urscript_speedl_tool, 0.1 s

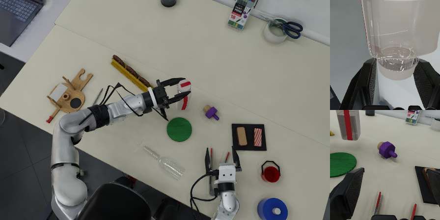R 179 870 157, -4 15 99, 99 -8 6, 75. L 58 749 333, 93 -8 35, -35 -2 94, 38. Camera 940, 0 95 32, 100 0 0

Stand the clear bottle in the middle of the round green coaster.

speedl(in_tool([0.017, -0.060, 0.062, 0.72, 0.03, -0.06]), a=5) # right
rq_move(22) # right
speedl(in_tool([0.000, -0.069, -0.024, 0.65, 0.02, -0.03]), a=5) # left
rq_move(255) # left
